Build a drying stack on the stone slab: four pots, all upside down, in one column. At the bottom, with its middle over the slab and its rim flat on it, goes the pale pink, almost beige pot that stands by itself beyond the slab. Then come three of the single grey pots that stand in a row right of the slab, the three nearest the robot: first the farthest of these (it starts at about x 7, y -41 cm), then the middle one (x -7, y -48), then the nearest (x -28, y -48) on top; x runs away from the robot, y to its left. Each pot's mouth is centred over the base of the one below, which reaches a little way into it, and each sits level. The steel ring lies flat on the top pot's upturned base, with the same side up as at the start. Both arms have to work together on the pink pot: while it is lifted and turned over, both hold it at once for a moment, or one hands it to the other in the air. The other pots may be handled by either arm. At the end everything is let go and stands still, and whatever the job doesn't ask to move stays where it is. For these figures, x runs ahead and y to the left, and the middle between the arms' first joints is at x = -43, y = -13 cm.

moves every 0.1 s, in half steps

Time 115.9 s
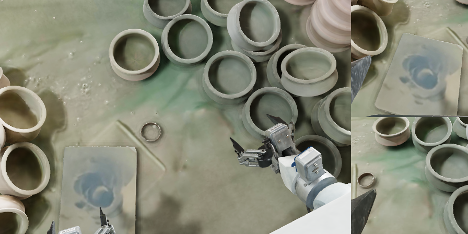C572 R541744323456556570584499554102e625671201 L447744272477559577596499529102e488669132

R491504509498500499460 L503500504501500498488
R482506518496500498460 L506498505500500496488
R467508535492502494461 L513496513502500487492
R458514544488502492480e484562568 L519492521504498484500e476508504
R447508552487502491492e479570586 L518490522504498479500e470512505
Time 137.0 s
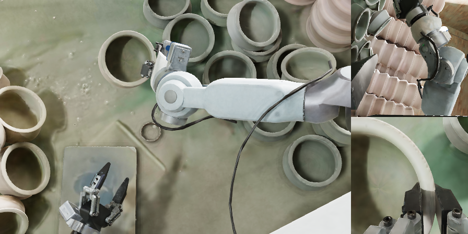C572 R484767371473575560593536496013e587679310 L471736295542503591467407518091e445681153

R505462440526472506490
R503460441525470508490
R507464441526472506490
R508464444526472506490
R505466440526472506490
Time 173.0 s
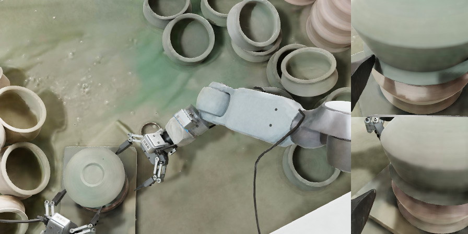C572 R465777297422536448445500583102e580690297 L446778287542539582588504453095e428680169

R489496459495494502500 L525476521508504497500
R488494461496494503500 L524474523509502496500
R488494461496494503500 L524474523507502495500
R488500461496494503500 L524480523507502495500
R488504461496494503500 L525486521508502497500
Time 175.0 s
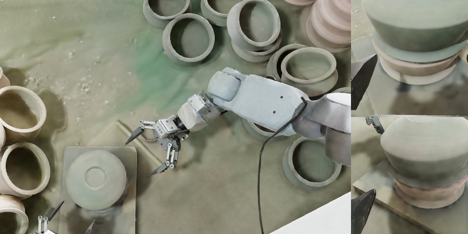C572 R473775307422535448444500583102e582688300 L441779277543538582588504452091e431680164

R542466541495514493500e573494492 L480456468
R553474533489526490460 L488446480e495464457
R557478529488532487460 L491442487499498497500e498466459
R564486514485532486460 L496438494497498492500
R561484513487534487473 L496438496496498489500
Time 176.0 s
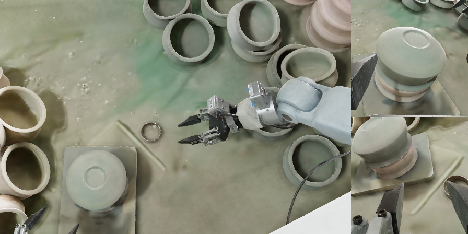C572 R503766323413547489502526597046e627676286 L439751272547534581588475460091e424661151

R571500502485532486500 L504440502488492467500
R572500500485532486500 L506442505488492465500
R572504503486534484500e556460459 L511442505488492465500
R572504500486534484500e551460461 L514444507488492467500
R572502500485534486500 L518444509488494465500
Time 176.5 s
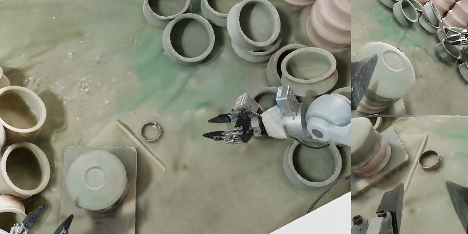C572 R521765326419557510536535586046e641666278 L441736274550528582577443472091e420653149

R574504499486532484500 L524446514488494465500
R574504499486532484500 L525450517488492465500
R574504499486532484500 L531454522488492465500e507498490
R574506499486532484500 L533460523488492465500
R572508498486532484500 L536462527488490465500
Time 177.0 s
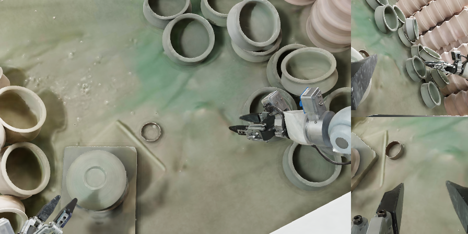C572 R539764330433569527565538566046e650654274 L448724279552520583555418485091e421652148

R572508498486532484500 L538468526488492467500
R572508500485532486500e519468485 L540474527488492465500
R571508502485532486500e516472486 L539480529488492465500
R572512500486534484500 L538484526487492464500
R567512500486532484500 L537484525488492465500
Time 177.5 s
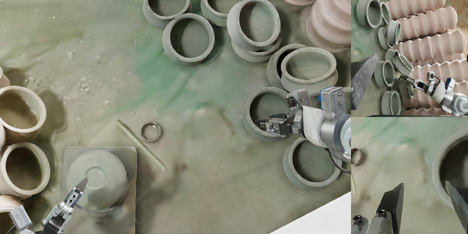C572 R555765332450579536585535540046e654647272 L457719286551514585529404498091e424657148

R559512498486532484500 L536486522488492465500e525530499
R557512502486532484500 L532488521487492464500
R550514498485532486500 L528488521488492465500
R546518498485534486500 L527490518488492465500
R539516497485534486500 L526492515488492467500
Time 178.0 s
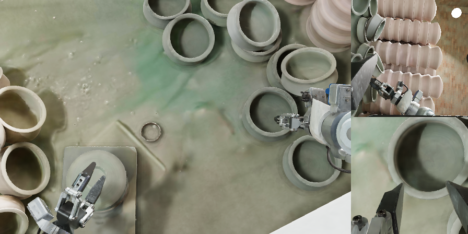C572 R570769334476590537597525503046e653648270 L465715292547507588493401511091e430664147

R533512501488530487500 L522492513490494470500e494502508
R520508501493518492500 L514494507496496482500e481494511
R517508497491518491500e489532486 L511500505495498488500
R521508499489522490500 L512498508494496486500
R514508498492520494500 L512496508496498487500
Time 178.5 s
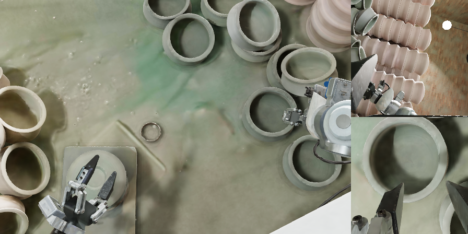C572 R575770334490594534597517482046e651656267 L468714294544504590476404516091e430665148

R518508500491520491500 L511496505495498488500e490498506
R520510496488524487500 L508498506496498491500e487494507
R515508501492522489500 L510500503496498494500
R511508496492516494500 L507500504496498494500
R513510496492514494500 L507500504
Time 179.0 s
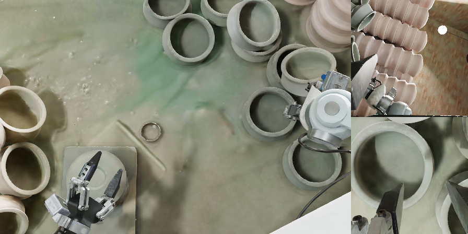C572 R578771335503596528592508461046e646664267 L470713295542503591468407518091e429665149

R513508497496508496500 L505500503
R506506496 Le491496504
R506506492 Le491496504
R505506494
R507506495
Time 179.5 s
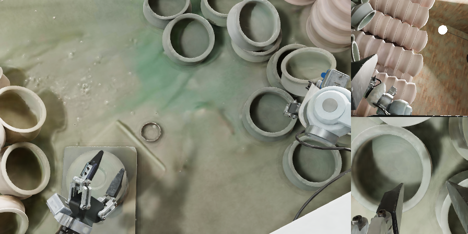C572 R579771335505596527591507459046e645666267 L471713295543503590468407519091e428665150

R506506492
R505504494
R504504496
R504502497
hold
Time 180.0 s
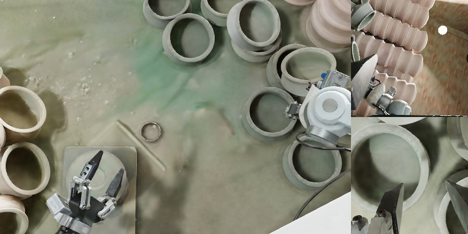C572 R579771334505596526591506459046e645666267 L471713295542503590468407519091e428665150

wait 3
R501512503500500500493
R503522504500500500493
R502536510500502500495
R502546514500504500500
R502546514500506500500
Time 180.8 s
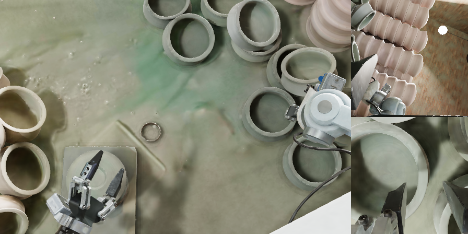C572 R580779336506596526591505458040e642670266 L471713295542503590468407519091e428665150

R503542513
R500538513502504501500
R501534512
R501520507
R501516507500502500500
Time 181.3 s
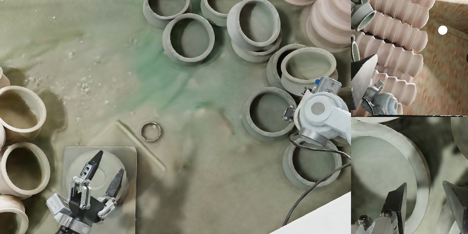C572 R581787337507596526590505456040e639674266 L471713295542503590468407519091e428665150

R497516510
R496516507
R498514508
R496514507
R496510507
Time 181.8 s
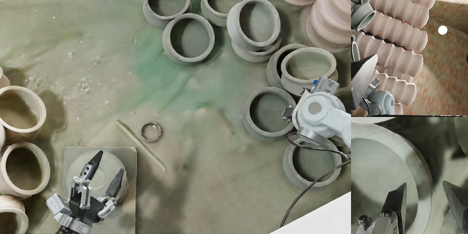C572 R582791339507596526589505455040e637676266 L471713295542503590468407519091e428665150

R497508505
R497510505e490512493
R496506504502502501461e490512493
R496502503502502501461
R498500504500502500474
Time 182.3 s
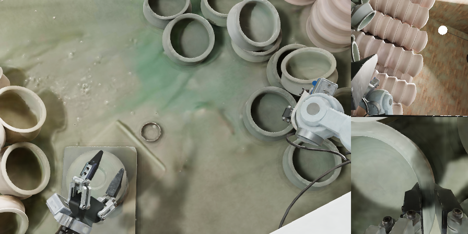C572 R582793339507596526589505455013e636678266 L471713295542503590468407519091e428665150

R498498504500500500488
R496498504501500503489
R496498504501500503489
R496498504
R496498504
R496498503
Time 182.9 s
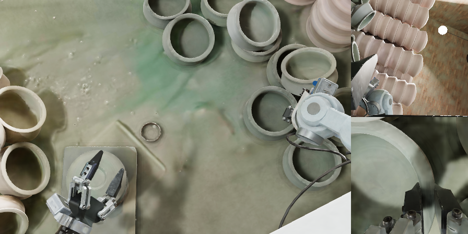C572 R582793339507596526589506455012e636678265 L471713295542503590468407519091e428665150

R496498503
hold
hold
R493494496
R487490491
R471484481
